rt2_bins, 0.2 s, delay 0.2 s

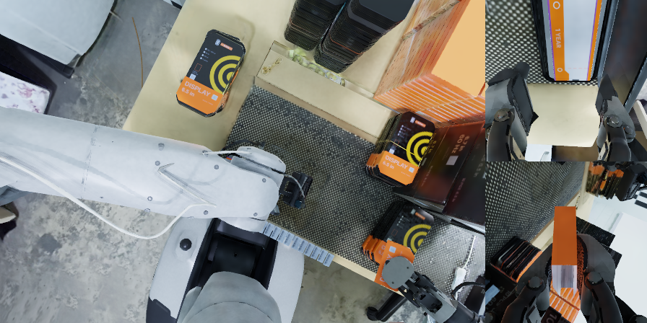R 216 -238 166, 36 80 -48, 0 52 85, 14. L 296 85 85, 1 0 -100, -100 7 -1, 58. Camera 337 107 708, -2 -1 -100, 30 -95 0

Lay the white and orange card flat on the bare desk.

0 128 128 128 128 128 128 234 127 128 120 128 128 128 136
